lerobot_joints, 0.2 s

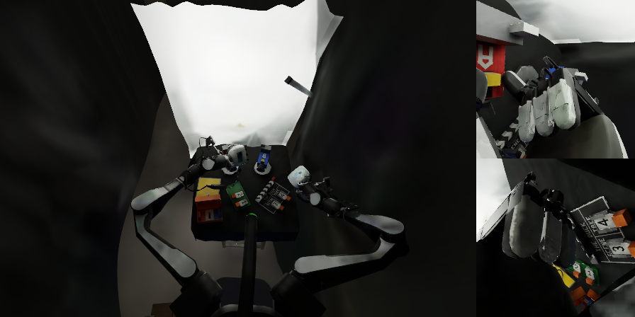R joints -35 -39 45 -127 -17 44, 424 -270 91, 0 1 -100, -92 -40 0, 97, tips 26 133 65, 32 7 74, 21 72 4, 37 72 -9, 51 70 -22. L joints 9 -71 75 124 -18 -10, 558 74 147, 22 15 -96, 30 -95 -8, 22, tips 28 -96 81, 26 -48 82, 14 -73 20, 29 -74 7, 44 -78 -6. Camera -118 18 1182, 54 2 -84, 1 -100 -1
{"right_j1.pos": -35.1, "right_j2.pos": -38.6, "right_j3.pos": 45.1, "right_j4.pos": -127.0, "right_j5.pos": -17.1, "right_j6.pos": 44.2, "right_grip.pos": 100, "right_thumb_x.pos": 26.1, "right_thumb_y.pos": 133.0, "right_thumb_z.pos": 65.1, "right_index_x.pos": 32.4, "right_index_y.pos": 7.2, "right_index_z.pos": 73.5, "right_middle_x.pos": 20.5, "right_middle_y.pos": 71.5, "right_middle_z.pos": 4.3, "right_ring_x.pos": 37.2, "right_ring_y.pos": 71.7, "right_ring_z.pos": -9.2, "right_little_x.pos": 51.5, "right_little_y.pos": 70.3, "right_little_z.pos": -22.4, "left_j1.pos": 9.3, "left_j2.pos": -70.6, "left_j3.pos": 75.0, "left_j4.pos": 124.3, "left_j5.pos": -17.5, "left_j6.pos": -9.5, "left_grip.pos": 23, "left_thumb_x.pos": 27.5, "left_thumb_y.pos": -96.4, "left_thumb_z.pos": 80.7, "left_index_x.pos": 26.3, "left_index_y.pos": -48.0, "left_index_z.pos": 82.3, "left_middle_x.pos": 13.8, "left_middle_y.pos": -73.0, "left_middle_z.pos": 20.4, "left_ring_x.pos": 29.3, "left_ring_y.pos": -73.6, "left_ring_z.pos": 7.5, "left_little_x.pos": 44.1, "left_little_y.pos": -77.8, "left_little_z.pos": -5.6}

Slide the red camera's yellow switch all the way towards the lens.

{"right_j1.pos": -35.1, "right_j2.pos": -38.6, "right_j3.pos": 45.1, "right_j4.pos": -127.0, "right_j5.pos": -17.1, "right_j6.pos": 44.2, "right_grip.pos": 100, "right_thumb_x.pos": 26.1, "right_thumb_y.pos": 133.1, "right_thumb_z.pos": 65.1, "right_index_x.pos": 32.4, "right_index_y.pos": 7.2, "right_index_z.pos": 73.5, "right_middle_x.pos": 20.5, "right_middle_y.pos": 71.5, "right_middle_z.pos": 4.2, "right_ring_x.pos": 37.2, "right_ring_y.pos": 71.7, "right_ring_z.pos": -9.2, "right_little_x.pos": 51.5, "right_little_y.pos": 70.3, "right_little_z.pos": -22.5, "left_j1.pos": 9.6, "left_j2.pos": -70.6, "left_j3.pos": 75.1, "left_j4.pos": 123.6, "left_j5.pos": -17.4, "left_j6.pos": -8.7, "left_grip.pos": 14, "left_thumb_x.pos": 27.6, "left_thumb_y.pos": -95.8, "left_thumb_z.pos": 80.5, "left_index_x.pos": 26.2, "left_index_y.pos": -48.7, "left_index_z.pos": 82.1, "left_middle_x.pos": 13.8, "left_middle_y.pos": -73.0, "left_middle_z.pos": 20.4, "left_ring_x.pos": 29.3, "left_ring_y.pos": -73.6, "left_ring_z.pos": 7.5, "left_little_x.pos": 44.1, "left_little_y.pos": -77.8, "left_little_z.pos": -5.6}
